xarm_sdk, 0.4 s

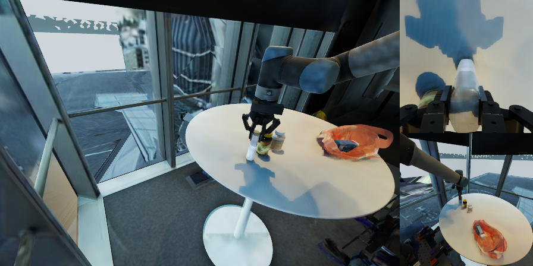R 618 113 110, 1 0 -100, 75 67 0, 23. Camera 295 580 430, 72 -47 -51, -53 -85 4
arm.set_servo_cartesian([618.0, 112.8, 109.9, 179.8, 0.3, 131.8])
arm.set_gripper_position(231)

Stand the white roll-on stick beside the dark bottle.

arm.set_servo_cartesian([619.0, 112.7, 107.2, 179.8, 0.3, 131.8])
arm.set_gripper_position(582)
